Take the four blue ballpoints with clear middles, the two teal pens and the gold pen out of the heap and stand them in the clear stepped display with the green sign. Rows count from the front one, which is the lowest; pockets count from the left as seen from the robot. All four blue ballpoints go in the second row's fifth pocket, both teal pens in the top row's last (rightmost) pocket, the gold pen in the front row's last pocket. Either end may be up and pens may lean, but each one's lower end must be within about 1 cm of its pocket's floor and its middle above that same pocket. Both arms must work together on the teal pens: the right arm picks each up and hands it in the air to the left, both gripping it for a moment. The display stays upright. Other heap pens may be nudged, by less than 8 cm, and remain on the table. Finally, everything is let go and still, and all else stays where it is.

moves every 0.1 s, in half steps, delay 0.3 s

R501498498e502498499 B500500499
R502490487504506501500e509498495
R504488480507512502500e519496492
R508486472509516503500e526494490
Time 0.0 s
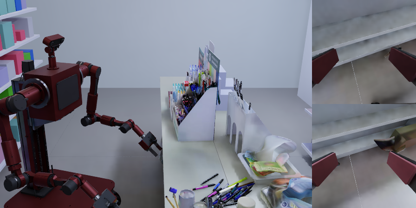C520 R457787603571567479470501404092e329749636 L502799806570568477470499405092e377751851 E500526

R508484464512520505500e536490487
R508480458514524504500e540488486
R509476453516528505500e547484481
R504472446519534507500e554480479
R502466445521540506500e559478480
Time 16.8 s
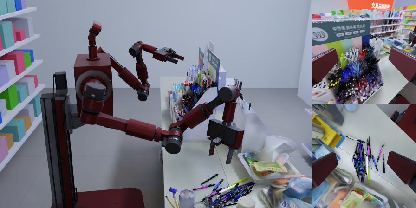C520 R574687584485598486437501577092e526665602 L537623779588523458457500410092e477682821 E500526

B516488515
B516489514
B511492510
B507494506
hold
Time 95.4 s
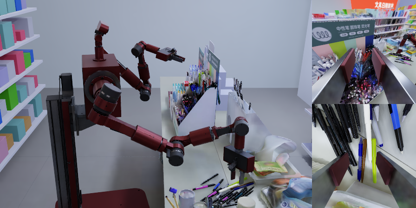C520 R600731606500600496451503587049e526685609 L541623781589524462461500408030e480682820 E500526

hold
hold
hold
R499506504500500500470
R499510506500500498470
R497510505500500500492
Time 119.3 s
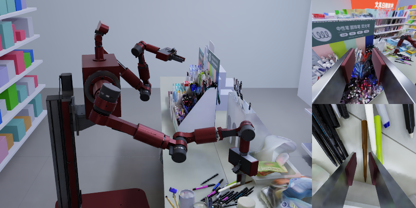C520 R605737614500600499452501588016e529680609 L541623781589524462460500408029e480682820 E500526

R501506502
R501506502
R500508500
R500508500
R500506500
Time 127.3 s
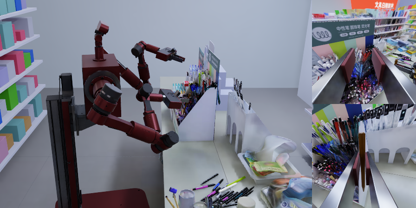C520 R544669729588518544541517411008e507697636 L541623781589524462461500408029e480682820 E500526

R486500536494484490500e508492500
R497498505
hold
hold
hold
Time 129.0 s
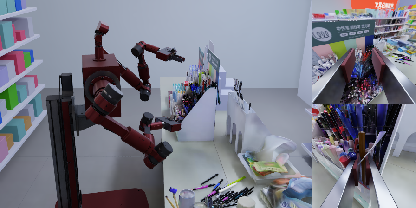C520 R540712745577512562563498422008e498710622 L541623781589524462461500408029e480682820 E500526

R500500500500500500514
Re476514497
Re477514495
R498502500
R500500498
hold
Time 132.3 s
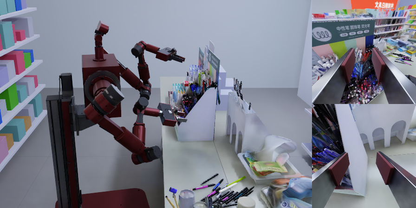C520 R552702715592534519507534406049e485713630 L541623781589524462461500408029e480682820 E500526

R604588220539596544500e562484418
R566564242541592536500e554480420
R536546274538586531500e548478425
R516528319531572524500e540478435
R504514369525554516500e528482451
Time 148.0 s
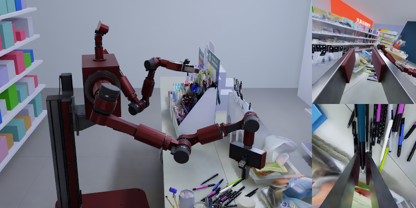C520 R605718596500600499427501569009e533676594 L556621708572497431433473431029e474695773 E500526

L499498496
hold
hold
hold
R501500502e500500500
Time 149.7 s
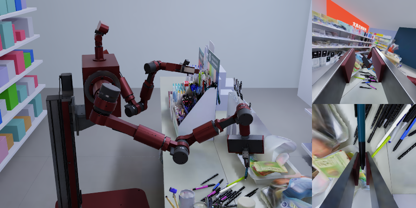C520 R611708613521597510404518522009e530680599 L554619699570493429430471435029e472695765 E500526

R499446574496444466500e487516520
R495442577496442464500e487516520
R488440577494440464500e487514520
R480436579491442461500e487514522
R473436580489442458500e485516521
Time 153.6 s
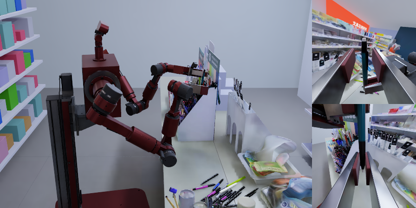C520 R560641687553530579583499445009e514696621 L564621691570494429430471434029e474692761 E500526

hold
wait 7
R500500500500500500540
R500498500500500500540
R500500500500500500518
hold
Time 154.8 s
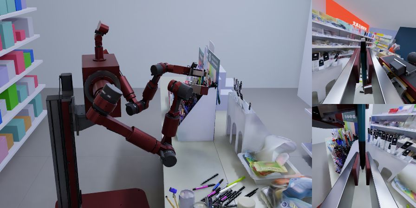C520 R560641687553530579583499445031e514696621 L564621691570493429430471434009e474692761 E500526

hold
hold
L514504528506496499491e508496518
L545514601523482499491e529488562
L571510683537464498504e549472608
L573488734544454496500e554458629
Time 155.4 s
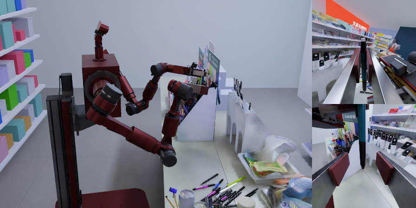C520 R560641687553530579583499445049e514696621 L565620693570494429431472434009e476690766 E500526

L553468732538456496490e544450619
L527466660523470497491e528462582
L508482565509488498504e510484535
L502496511
L500500500500500500490
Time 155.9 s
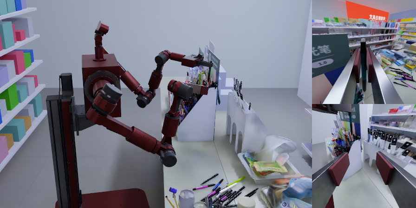C520 R560641687553530579583499445049e514696621 L581618745590511459459499409009e486683787 E500526

hold
L500500500500500500504
L504520501e490516500
L512570503500500500490e463552502
L514626503e432588503
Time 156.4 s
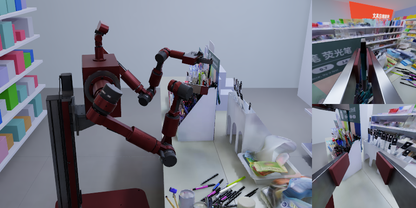C520 R560641687553530579583499445049e514696621 L580618746591511459459499409009e484685791 E500526

L508658502500498502504e409602502
L496646499e412588500
L492602498500500502490e436558500
L496544499e471524500
L498508500500500500504
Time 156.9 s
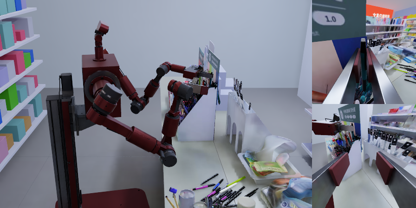C520 R560641687553530579583499445049e514696621 L582646746591510460460499409009e473698791 E500526

hold
L500500500500500500490
hold
L500500500500500500504
L500500500500500500522
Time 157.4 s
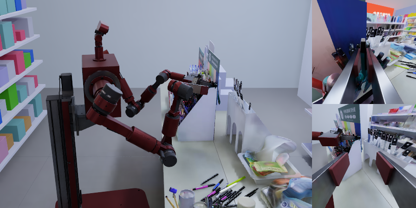C520 R560641687553530579583499445049e514696621 L582652746591511460460499409009e466704791 E500526

L500500500500500500521
L500500500500500500505
hold
hold
hold
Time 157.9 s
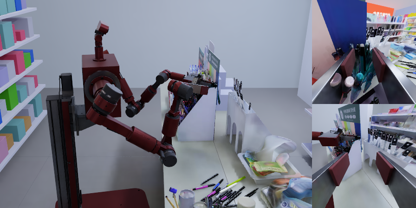C520 R560641687553530579583499445049e514696621 L582652746591511460460499409030e466704791 E500526

hold
L493484504e505494505
L475448513e520482511
L456414521e535468516
L443402526e543458518
L443412524e539460517
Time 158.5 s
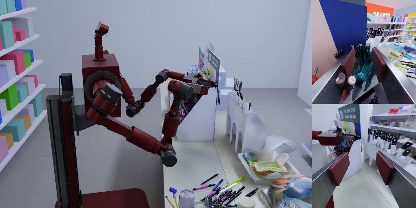C520 R560641687553530579583499445049e514696621 L579648747591511460460499409030e468702792 E500526

L460442515e526472510
L485480505e509490504
L498496501
hold
hold
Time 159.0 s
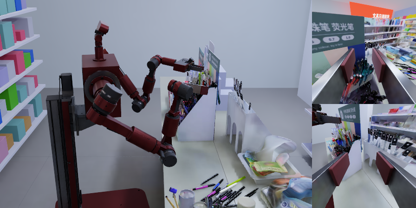C520 R560641687553530579583499445049e514696621 L567629752591510459459500409030e476695795 E500526

hold
hold
hold
hold
hold
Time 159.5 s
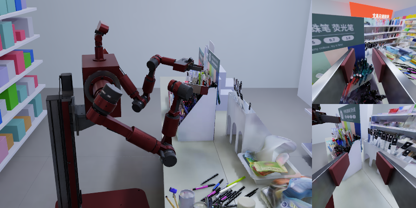C520 R560641687553530579583499445049e514696621 L567629752591510459459500409030e476695796 E500526

hold
hold
hold
hold
hold
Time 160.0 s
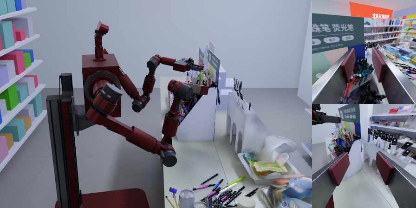C520 R560641687553530579583499445049e514696621 L567629752591510459459500409030e476695796 E500526

hold
hold
hold
hold
hold
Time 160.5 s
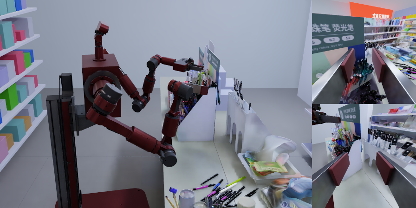C520 R560641687553530579583499445049e514696621 L567629752591510459459500409030e476695796 E500526

done
